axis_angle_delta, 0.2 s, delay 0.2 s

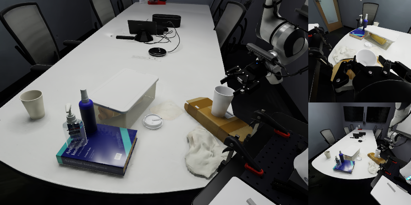R 384 -196 181, 39 78 -49, 91 -42 5, 87. Camera 79 543 610, 57 -59 -57, -70 -72 5

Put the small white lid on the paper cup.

position: 2.0 5.8 3.2; rotation: -0.52 -0.29 0.80 23.6; gripper: 8.7
